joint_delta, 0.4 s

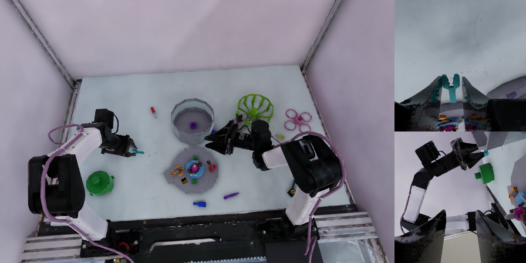R joints 17 104 32 59 -50 93, 311 -56 135, 38 91 -15, -27 -4 -96, 33. L joints -1 100 61 -39 5 -74, 335 250 44, 21 -10 -97, 93 -28 23, 22. Camera -91 5 923, 49 -2 -87, -7 -100 -1

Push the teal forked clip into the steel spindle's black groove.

R510501514517505511499 L435399397679524417487
